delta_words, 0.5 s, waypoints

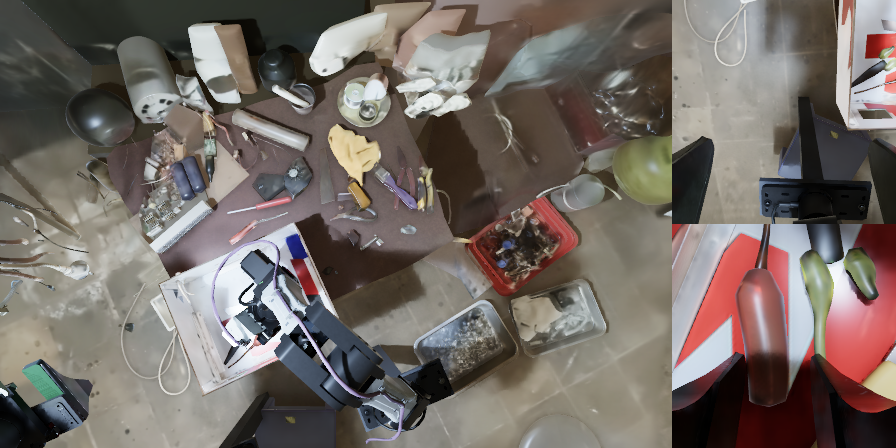R -174 958 -87, -46 65 -61, -75 9 66, 36. L -410 585 -155, -20 87 44, 92 2 39, 87. Camera 990, 0 99 17, 100 0 0

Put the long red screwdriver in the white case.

R left 14 up 122 away 29 tipaway 6 cw 5 tipleft 2 close 1 L right 0
